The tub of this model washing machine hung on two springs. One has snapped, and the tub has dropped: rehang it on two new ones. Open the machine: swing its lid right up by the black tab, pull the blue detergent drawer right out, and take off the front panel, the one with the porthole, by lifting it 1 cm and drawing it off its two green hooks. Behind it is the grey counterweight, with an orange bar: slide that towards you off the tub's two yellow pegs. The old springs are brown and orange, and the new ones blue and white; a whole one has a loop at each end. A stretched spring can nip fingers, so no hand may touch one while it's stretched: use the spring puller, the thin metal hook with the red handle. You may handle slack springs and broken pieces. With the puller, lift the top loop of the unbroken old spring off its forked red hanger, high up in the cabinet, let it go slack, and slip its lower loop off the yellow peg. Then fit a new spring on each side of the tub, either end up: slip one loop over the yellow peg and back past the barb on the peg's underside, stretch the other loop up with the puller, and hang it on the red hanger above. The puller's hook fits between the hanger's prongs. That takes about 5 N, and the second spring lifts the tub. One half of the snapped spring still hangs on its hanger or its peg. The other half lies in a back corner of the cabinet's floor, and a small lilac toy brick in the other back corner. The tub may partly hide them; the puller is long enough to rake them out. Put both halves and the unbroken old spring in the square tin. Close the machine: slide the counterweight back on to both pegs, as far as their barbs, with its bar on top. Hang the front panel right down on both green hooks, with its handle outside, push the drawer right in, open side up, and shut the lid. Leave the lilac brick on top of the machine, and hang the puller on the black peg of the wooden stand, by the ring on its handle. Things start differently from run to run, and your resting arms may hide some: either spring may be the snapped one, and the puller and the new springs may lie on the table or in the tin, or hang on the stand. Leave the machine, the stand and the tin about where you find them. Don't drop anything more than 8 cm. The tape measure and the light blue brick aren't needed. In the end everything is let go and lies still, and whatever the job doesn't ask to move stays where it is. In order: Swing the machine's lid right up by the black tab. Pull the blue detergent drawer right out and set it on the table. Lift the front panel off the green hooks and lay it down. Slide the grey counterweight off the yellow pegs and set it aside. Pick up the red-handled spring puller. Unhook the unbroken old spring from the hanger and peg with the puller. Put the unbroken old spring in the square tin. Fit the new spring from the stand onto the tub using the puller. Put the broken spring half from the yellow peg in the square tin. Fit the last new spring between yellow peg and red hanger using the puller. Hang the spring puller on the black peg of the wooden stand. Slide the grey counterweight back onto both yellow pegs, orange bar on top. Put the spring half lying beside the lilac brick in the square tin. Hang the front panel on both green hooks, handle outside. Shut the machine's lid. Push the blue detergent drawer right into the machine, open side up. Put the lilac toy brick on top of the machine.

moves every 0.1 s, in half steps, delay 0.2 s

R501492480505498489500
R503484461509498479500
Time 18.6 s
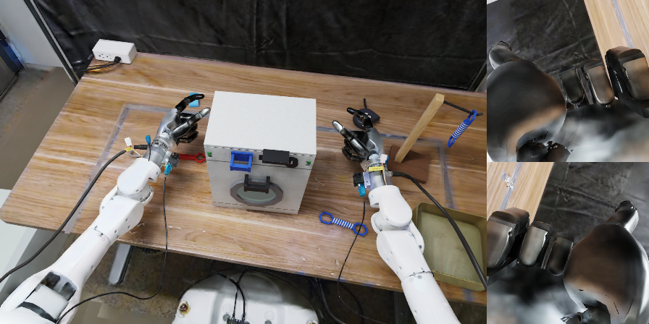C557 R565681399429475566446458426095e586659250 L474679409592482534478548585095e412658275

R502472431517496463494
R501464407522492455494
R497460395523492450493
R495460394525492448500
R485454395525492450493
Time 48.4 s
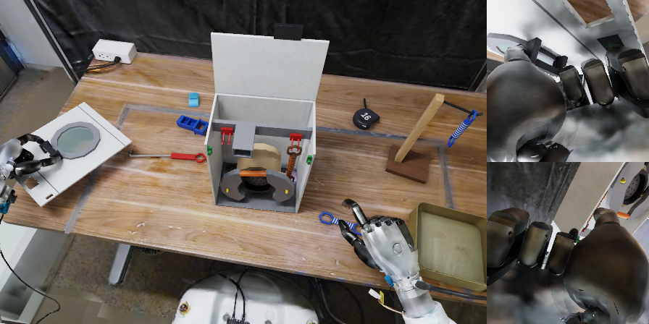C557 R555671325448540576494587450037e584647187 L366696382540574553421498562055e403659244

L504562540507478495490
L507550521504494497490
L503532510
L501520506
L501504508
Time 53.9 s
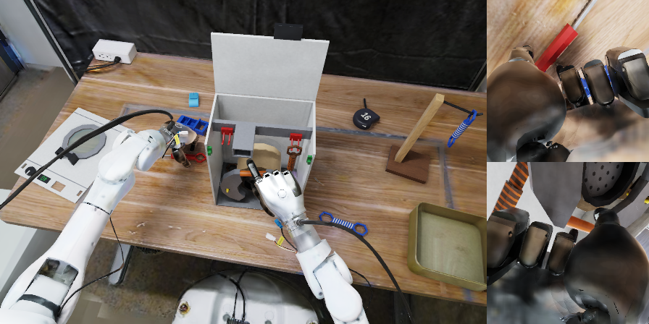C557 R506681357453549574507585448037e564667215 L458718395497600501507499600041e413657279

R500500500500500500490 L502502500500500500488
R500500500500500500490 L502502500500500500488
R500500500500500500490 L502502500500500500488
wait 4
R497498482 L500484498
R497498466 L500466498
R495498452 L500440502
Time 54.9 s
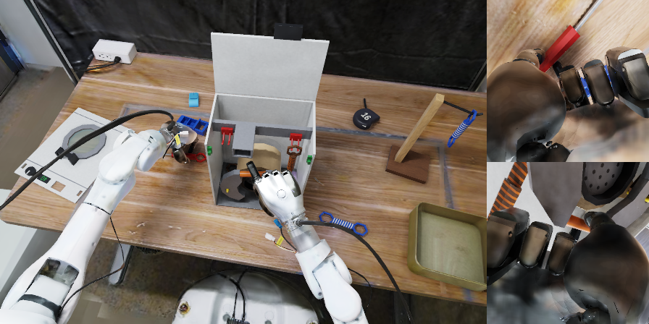C557 R506680357453549574508585449013e564667214 L458718395497600501507499600014e413657279

R494498446 L497424508
R505490435500500502490 L495416511
R518484427501502504490 L497414510
R549474420499504506490 L497426508
R573468415497506508490 L497436508
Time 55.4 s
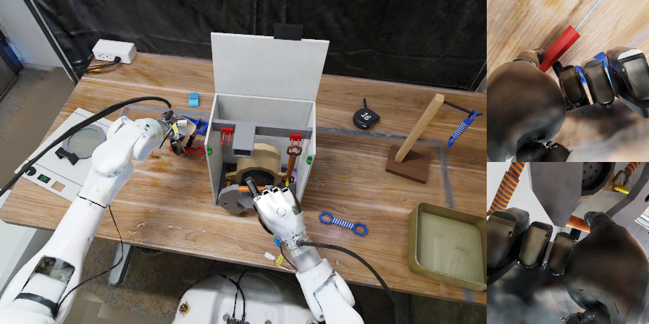C557 R506679343453548574507585448013e566661201 L458704393497600500508501600014e412656280

R592464422497510508490 L497462506
R597466428497510506490e545432419 L497478508
R605464443499514504490e543432431 L497490505
R609464454498516502490 L497492505
R612462474500518500490 L496492503
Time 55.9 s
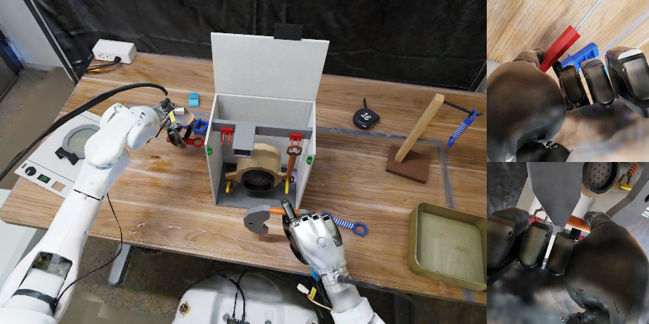C557 R525672327455547576497584446013e572651184 L459697394497600501508499600014e411655281

R615462488500518498490 L496492503
R617464512502522498490 L498494502
R613470529501524496490
R606476550503524495490
R600476567505524495490
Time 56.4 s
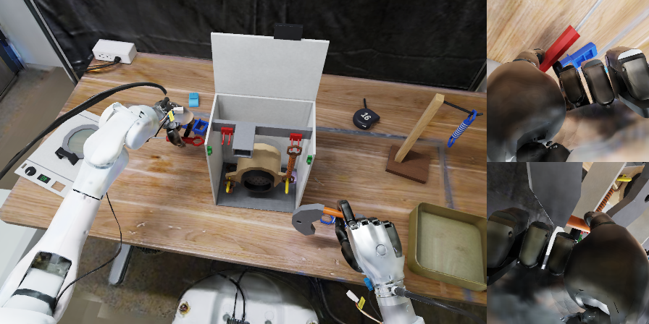C557 R555665325470548582486583446013e576643177 L458697394497600501507499600014e411655282

R591484584506526497490
R580492594508526497490
R559502605508522499490
R548512610508520501490
R532520615508518503490
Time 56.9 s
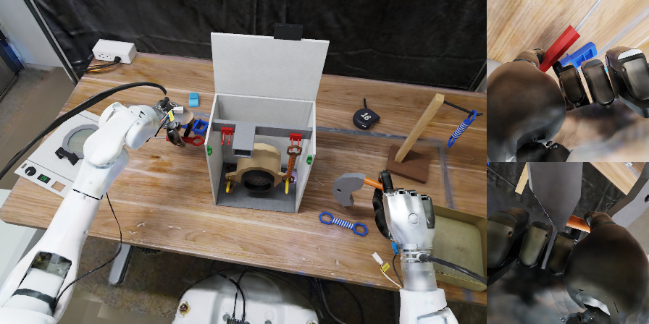C557 R577665344490547588478585452013e574653190 L458696394497600501507499600014e411655282

R520528616509516505490
R502538617509514505490
R492542616509512507490
R484548601507510507490e475526613
R486550587507508507490e478514602
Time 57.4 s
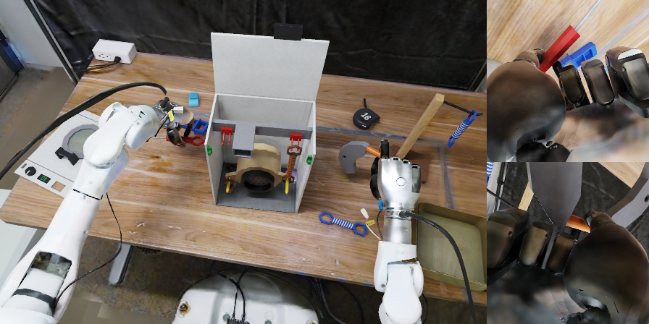C557 R582674368501543590470586459013e569665213 L458696394497600501507499600014e411655282

R489550552505504503490
R493548523
R501534506 Le490494501
R500522502 Le490494501
R498508502
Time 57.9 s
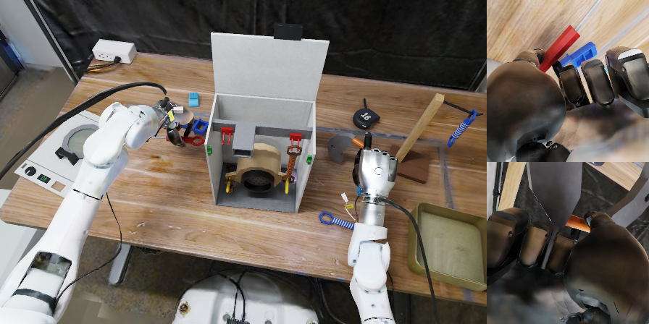C557 R580687381504540592465587464013e564668231 L458696394498600501507499600014e411655282

R498506500
R498506500
R498506500
R498506500
R498506500
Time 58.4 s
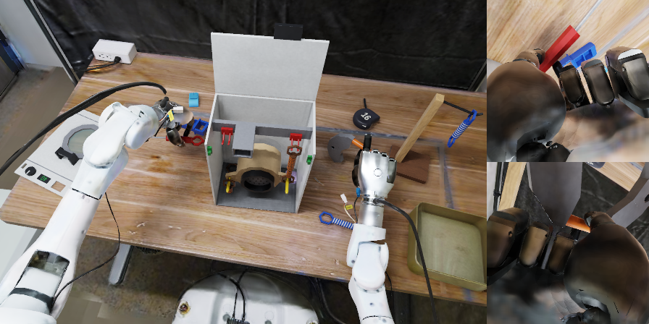C557 R580688382504539592466587465013e564668232 L458696394497600501507499600014e409654281

R498506498
R500504498
R500504498
R498504498
R498504498
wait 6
R500504500500498500526 L501478492503504490490
R500504500500498500526 L500456484505508481490
R499492478498500500519 L490426471512510470490
R502472457 L489408461515514462490
R491446437508488503500 L483400454517516463490
R484426430513476508500 L479402452518516467490
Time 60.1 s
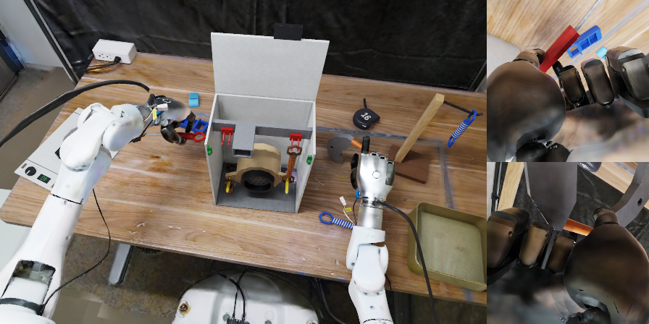C557 R579689379503541591465586462033e565668229 L461685390516599506515492599014e405654276

R476406431516466512500 L485404448518520471490
R467394436516460516500 L484406446520520473490
R460386445516456516500 L490406445520520473490
R457384452514456516500 L494408444518522473490
R450384459513458518500 L502410443519524475490
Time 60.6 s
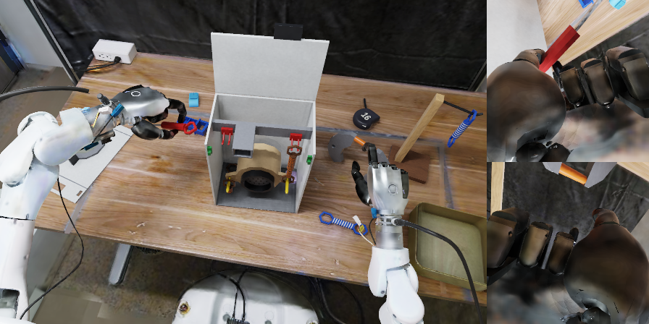C557 R570672364473532591464584460033e575663213 L461659377546587515527470591014e397653265

R445386465511460519500 L506412445519522475490
R437388470509462519500e549474507 L519414445516524473490
R434390475507462519500e545478516 L527416446516526473490
R424394476507462519500 L541422448512526472490
R420394479507464519500 L553424448508528469490
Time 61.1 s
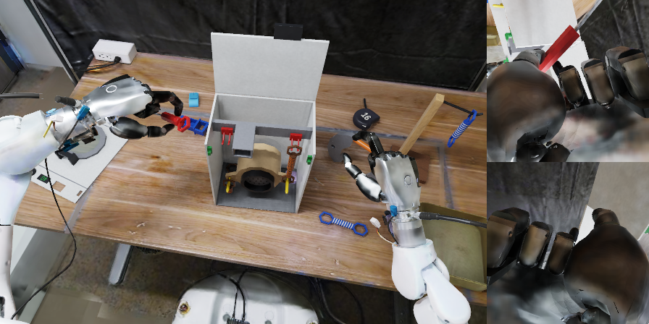C557 R556648354438518576464580452033e587657210 L465635361570570515536448577014e395652263

R414396480506466517505 L568432452503530465490
R410400480506466517505 L579438457499530464490
R404406479504468518500 L592448463493530463490
R402410477504470518500 L600454466490530461490
R418426479506476515500 L607462473484530460490
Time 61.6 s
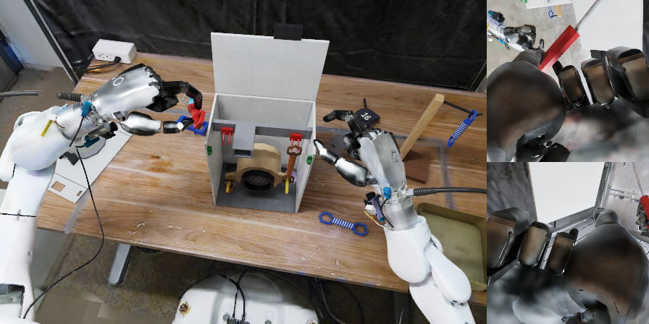C557 R536627349416504553466573441036e592656217 L480616349589546498536434566014e401654268

R439440484506482511500 L612468476482530460490
R469462492505492505500 L593478485483524468490
R490476497505498503500 L571484488486518476490
R502484500 L536492495494510487490
R504484499 L514500498
